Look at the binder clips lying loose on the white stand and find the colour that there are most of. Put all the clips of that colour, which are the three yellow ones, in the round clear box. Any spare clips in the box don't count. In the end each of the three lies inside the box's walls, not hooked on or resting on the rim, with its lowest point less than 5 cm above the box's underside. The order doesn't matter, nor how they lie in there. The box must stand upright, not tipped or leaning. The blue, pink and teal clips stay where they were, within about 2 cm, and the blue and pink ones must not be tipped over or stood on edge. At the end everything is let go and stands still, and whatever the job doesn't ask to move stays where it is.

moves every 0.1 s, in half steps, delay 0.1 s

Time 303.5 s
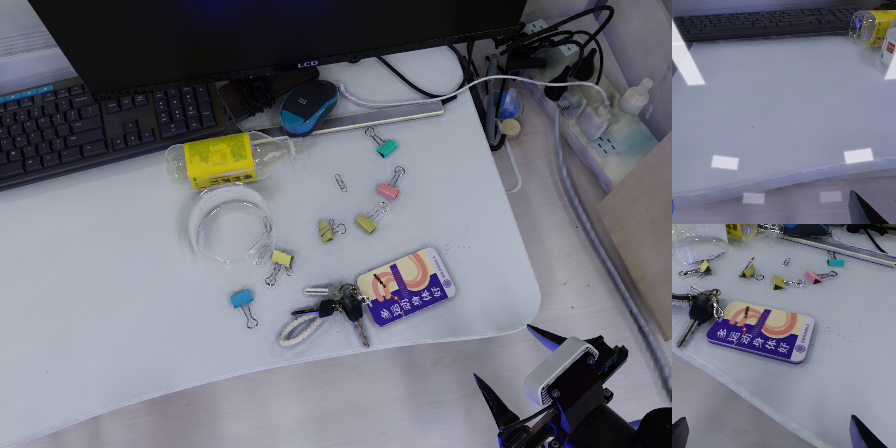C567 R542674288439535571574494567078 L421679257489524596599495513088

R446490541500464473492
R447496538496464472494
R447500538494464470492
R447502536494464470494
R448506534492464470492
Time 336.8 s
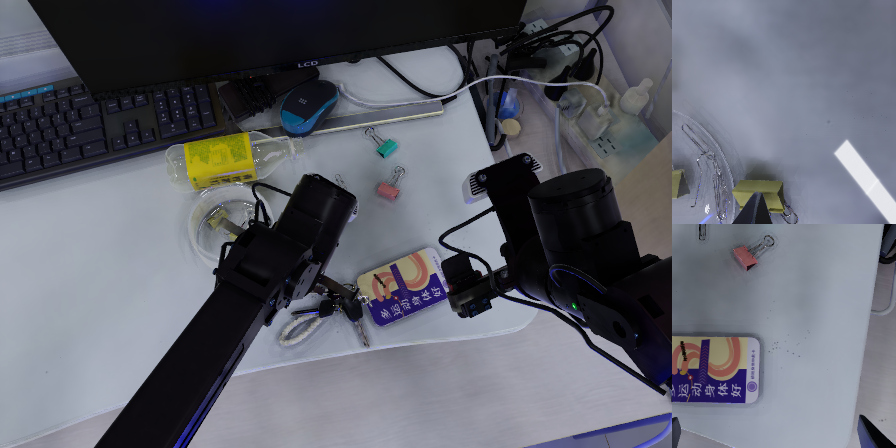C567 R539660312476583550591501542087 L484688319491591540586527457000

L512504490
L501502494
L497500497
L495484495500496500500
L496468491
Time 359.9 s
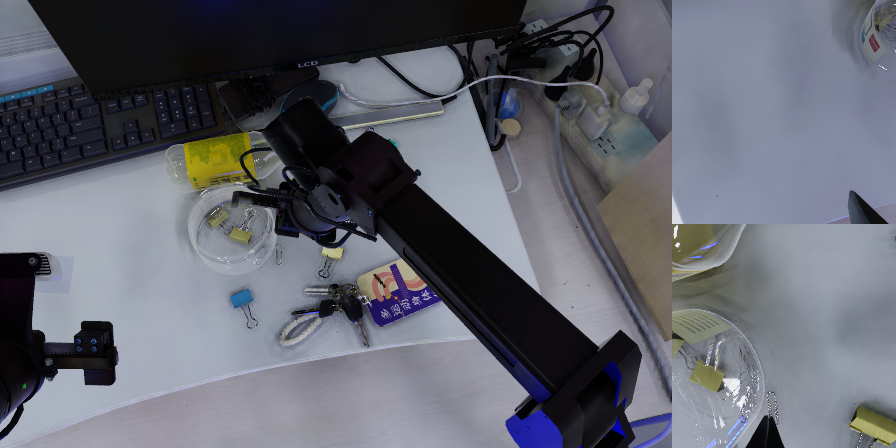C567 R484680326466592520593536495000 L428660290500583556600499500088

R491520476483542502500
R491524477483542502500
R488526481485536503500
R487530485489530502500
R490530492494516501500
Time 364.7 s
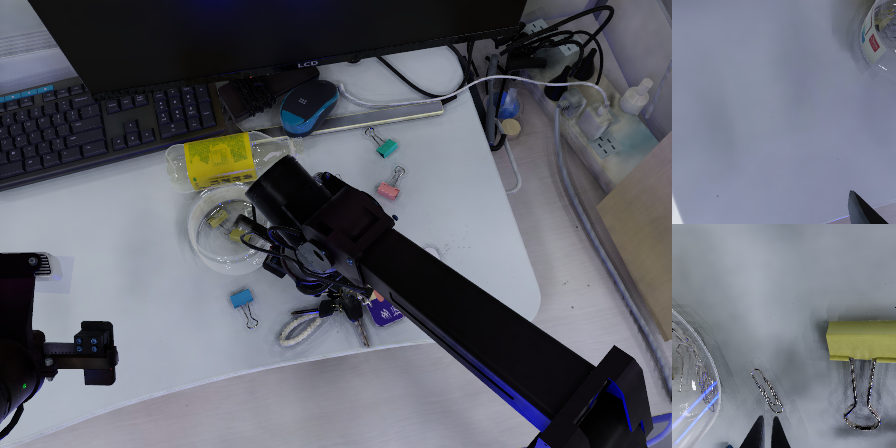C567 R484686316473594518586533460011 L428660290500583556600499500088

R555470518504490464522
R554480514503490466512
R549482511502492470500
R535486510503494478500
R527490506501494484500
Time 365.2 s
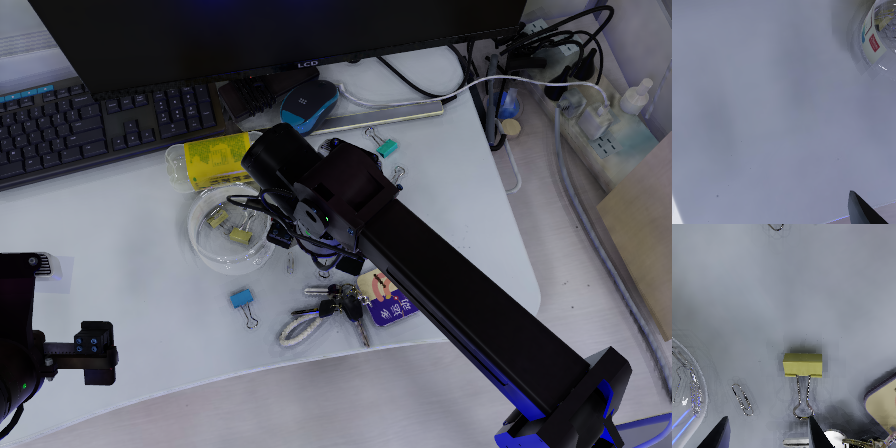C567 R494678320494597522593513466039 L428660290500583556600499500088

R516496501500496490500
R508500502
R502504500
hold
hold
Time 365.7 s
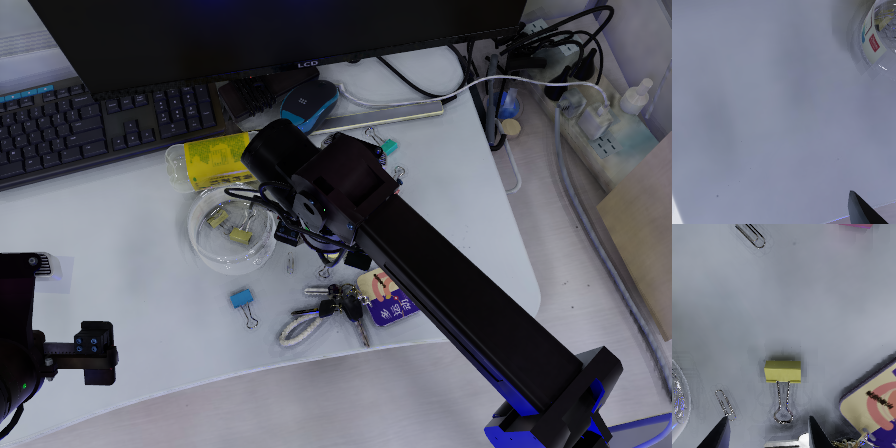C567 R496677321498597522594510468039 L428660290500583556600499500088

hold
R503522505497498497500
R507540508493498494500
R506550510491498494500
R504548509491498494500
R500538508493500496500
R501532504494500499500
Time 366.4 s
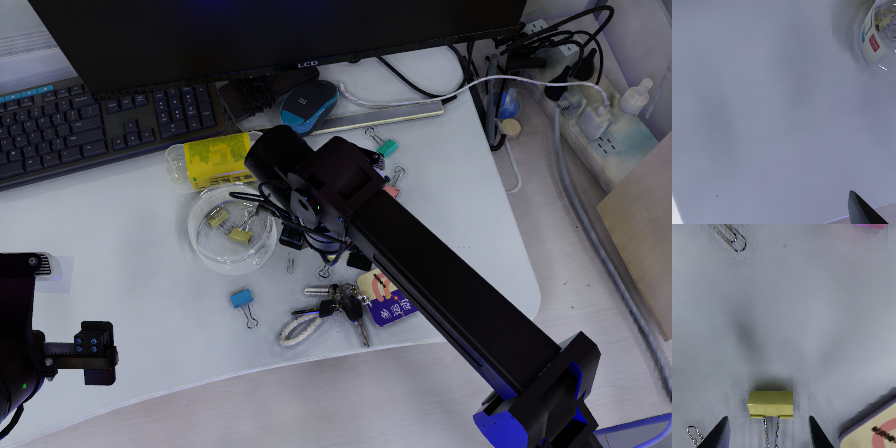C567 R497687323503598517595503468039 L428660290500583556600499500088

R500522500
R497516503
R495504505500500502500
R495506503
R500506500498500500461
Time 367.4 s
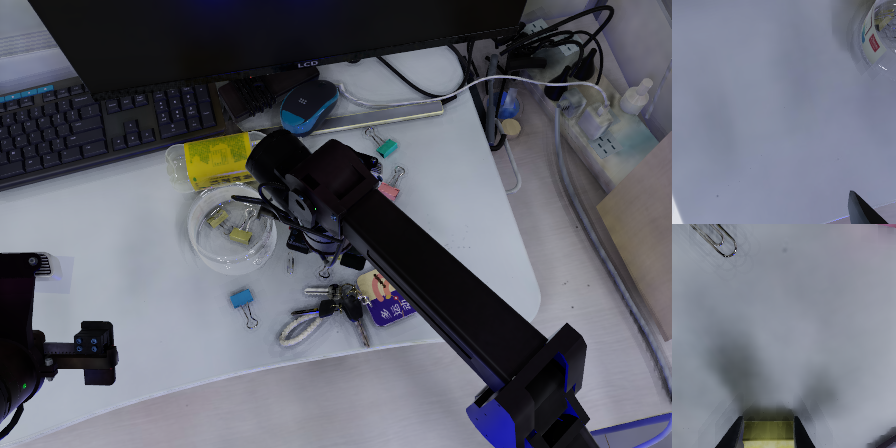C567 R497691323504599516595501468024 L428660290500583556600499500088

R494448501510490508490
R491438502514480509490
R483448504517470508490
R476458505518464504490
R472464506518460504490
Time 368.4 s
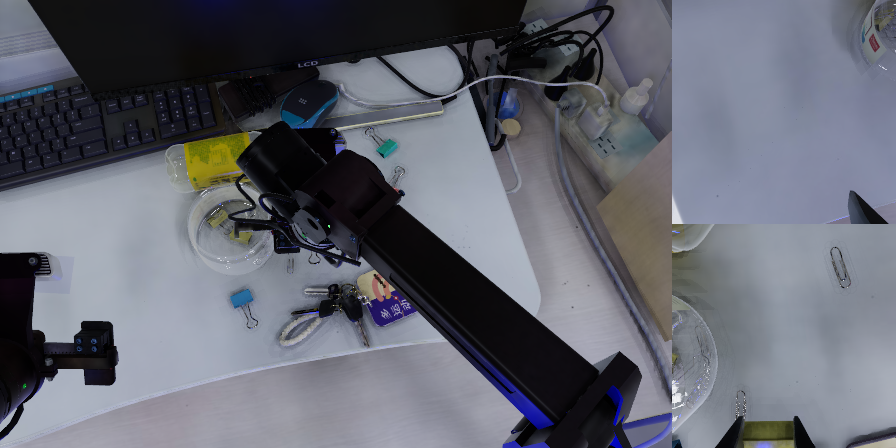C567 R490675324486593534598509516024 L428660290500583556600499500088

R464462506517460506490
R464464504517460506490
R465462503517460506490
R465460503519458506490
R469462503517462506490
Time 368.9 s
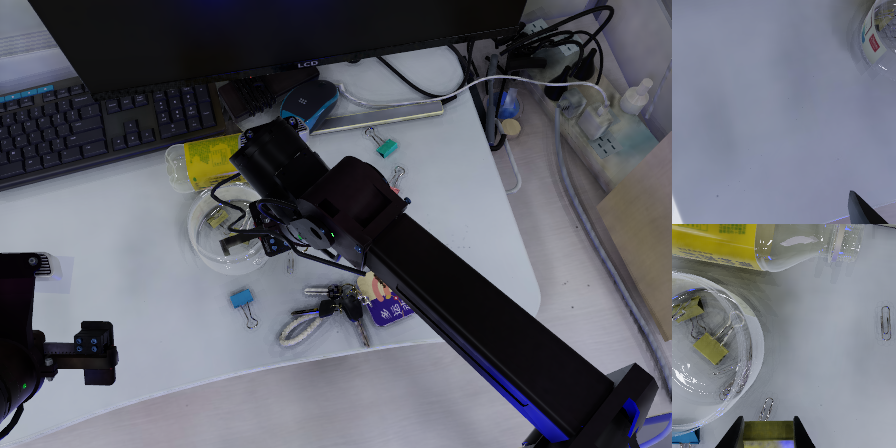C567 R484669325474589538589507545024 L428660290500583556600499500088

R471466502515468505490
R480474500509480506490
R486478499505490505490
R490482500503496505490
R492486500503496505490
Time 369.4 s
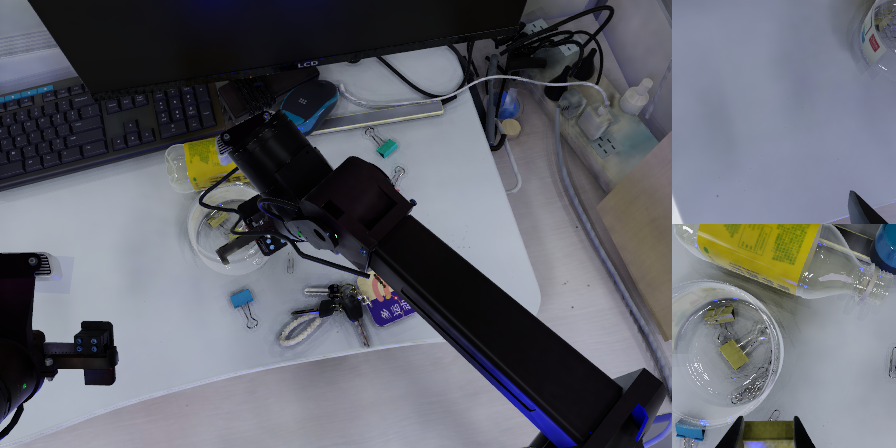C567 R481666326469586540582504557024 L428660290500583556600499500088

R494492499
R494492499
R494488501
R494488501
R494488501
R494488501
R494488501
R494488501
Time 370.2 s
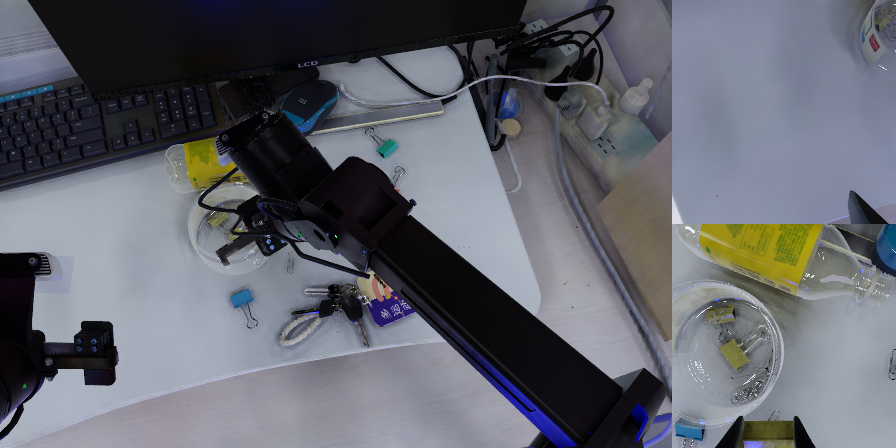C567 R481666326468586540582504557024 L428660290500583556600499500088

R494490499
R496492499
R496490499
R496490499
R496490499
R496490499
R496492501
R494492501
R496492499
R496492499
R496492499
R496492501
R496492501
R474490507505494505490
R454488513508488508490
R433498516510480508490
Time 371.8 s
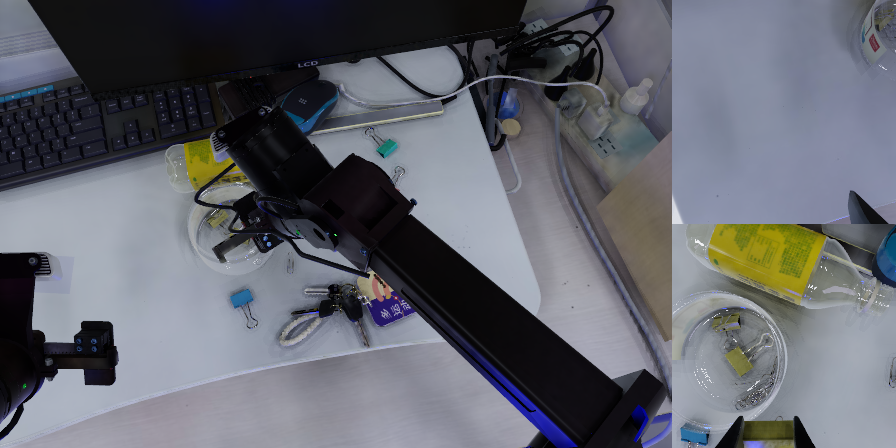C567 R479664327466584541581504559024 L428660290500583556600499500088

R424508518513476507490
R444508512509482506490
R451518510507482504490
R448526513509480504490
R457546509506484501490
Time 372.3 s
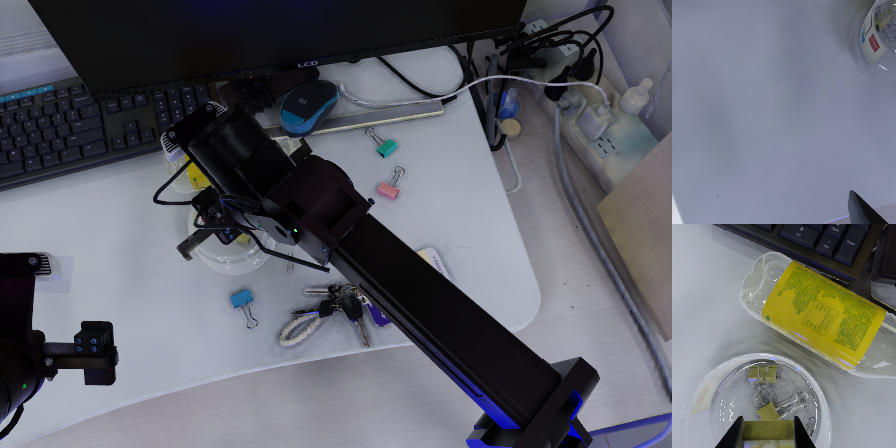C567 R466667331457580542572502570024 L428660290500583556600499500088

R468552505502488500490
R478540506
R484534507500498502490
R487524505
R489516504500498502490
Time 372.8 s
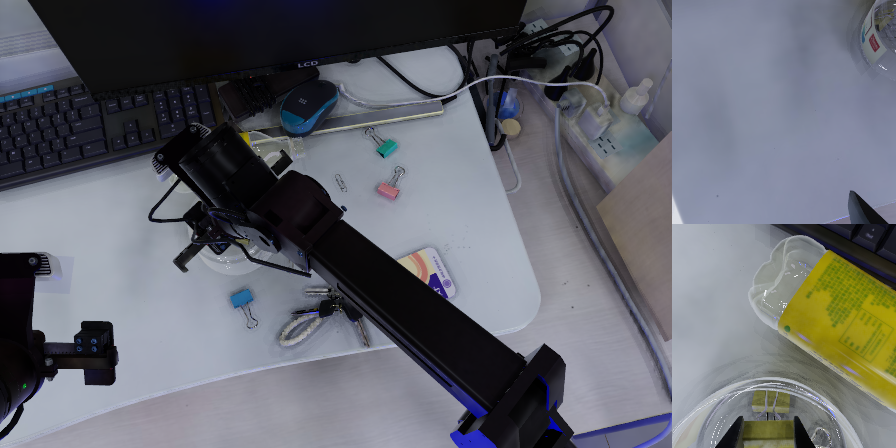C567 R461679332456580540567500574024 L428660290500583556600499500088

R489508502500498502514
R492504500500498502510
R494500499500498502508
R494498499
R494498499
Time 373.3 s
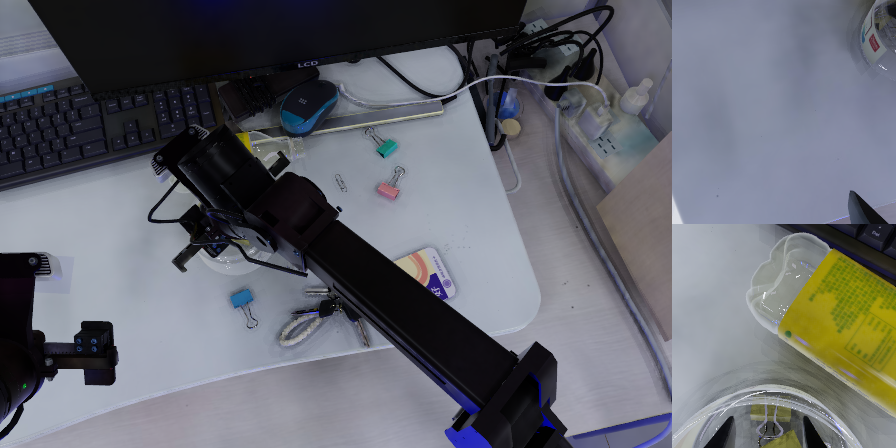C567 R460680333456580540567500574033 L428660290500583556600499500088

R495500497
R506484489
R517468479
R527438471
R530416468503500507500
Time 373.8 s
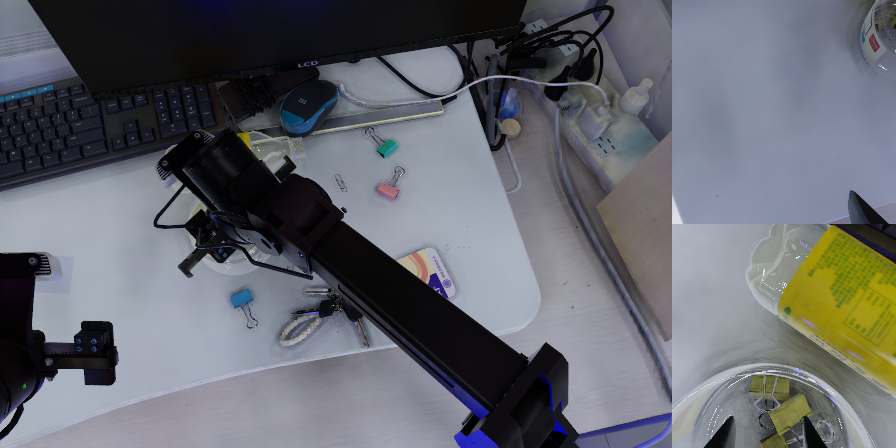C567 R464678330458582539567500574033 L428660290500583556600499500088

R530422468503500507500
R530438468
R525456471500498502514
R522462474500498502514
R516472481500498502523
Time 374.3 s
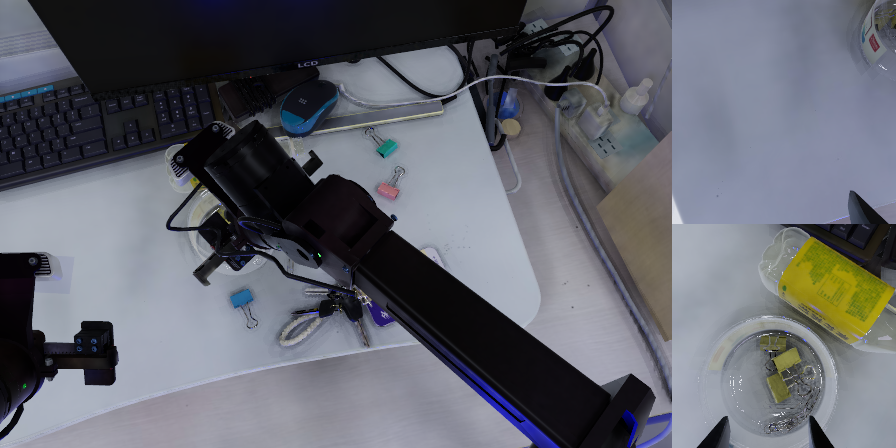C567 R471663324456580540567500574042 L428660290500583556600499500088

R512476484500500502516
R504486491498500502509
R499492494
R497494497
R497496497
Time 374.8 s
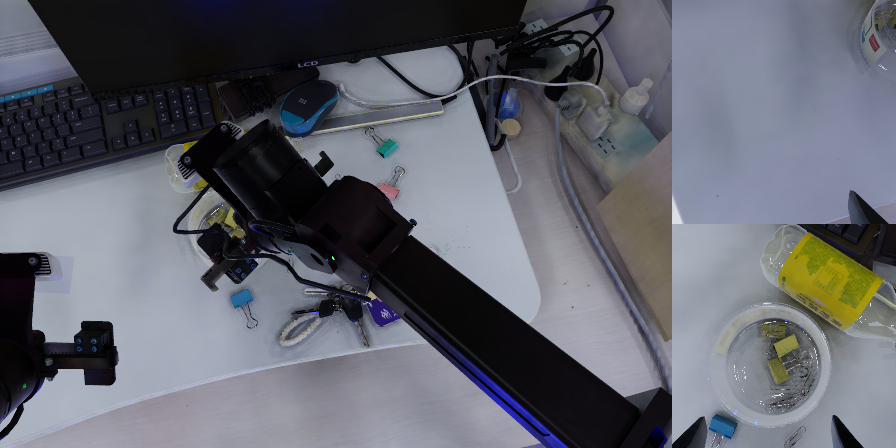C567 R473660321456580540567500574061 L428660290500583556600499500088

R497498497
R496498499
R496498499
R494498499
R496500499
R497500497
R497500497
R494500499
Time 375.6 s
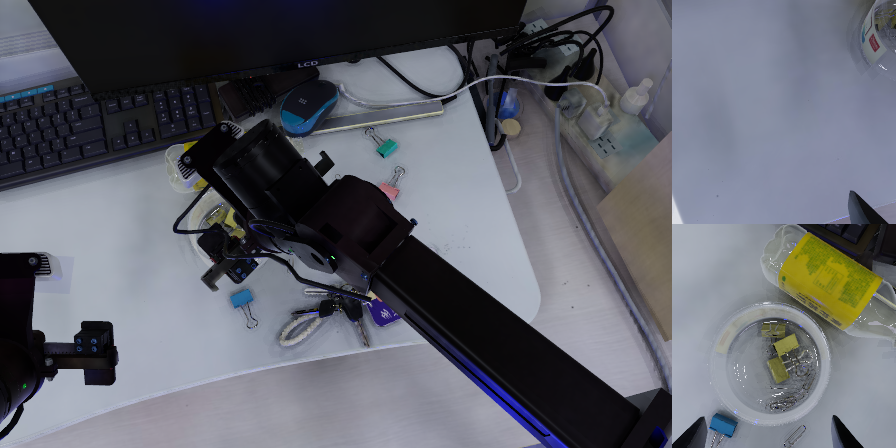C567 R474660321456581540567500574061 L428660290500583556600499500088

R494498499
R496498499
R494498499
R494498499
R494498499
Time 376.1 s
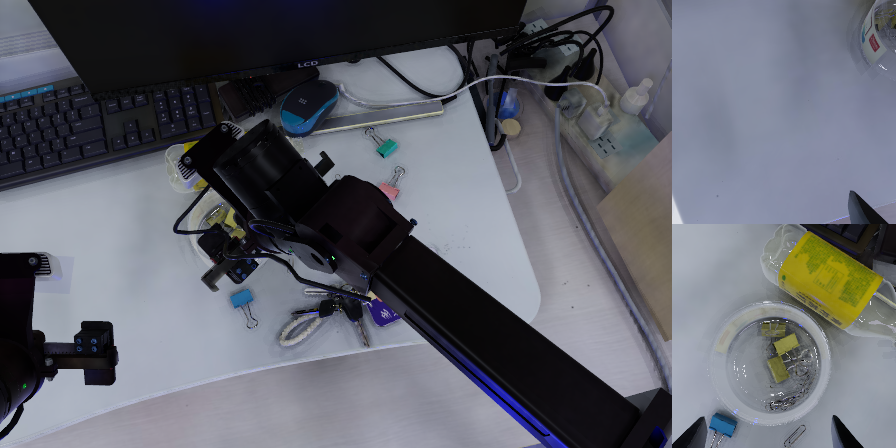C567 R474660321456581540567500574061 L428660290500583556600499500088

R494498499
R494498499
R494498499
R494498499
R496498499
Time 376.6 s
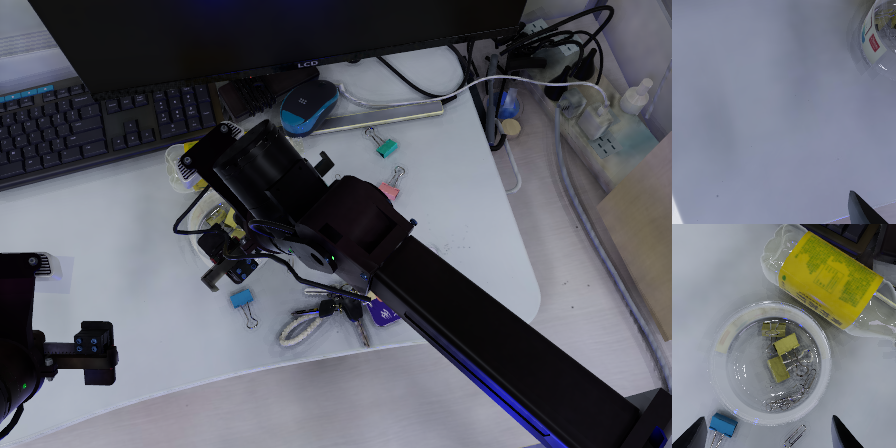C567 R473660321456581540567500574061 L428660290500583556600499500088

R496498499
R496498499
R496498499
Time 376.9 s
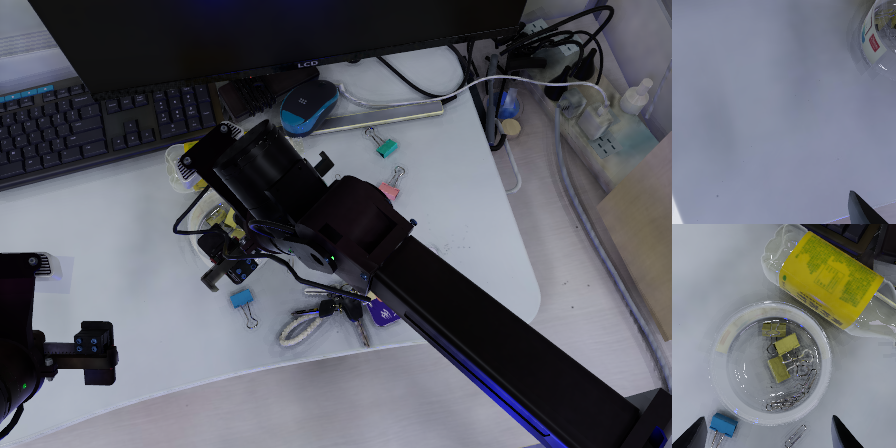C567 R473660321456581540567500574061 L428660290500583556600499500088

R496498499
R496498499
R496498499
R496498499
R496498499
R496498499
R496498499
R496498499
done
